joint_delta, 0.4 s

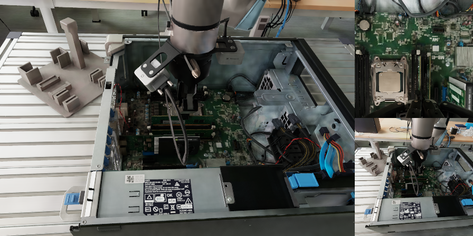R joints 62 -97 138 -132 -89 63, 377 -46 84, 3 0 -100, 100 0 3, 1. Camera 741 -111 486, -66 10 -75, 7 100 7

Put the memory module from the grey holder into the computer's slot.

R501505502493500501499
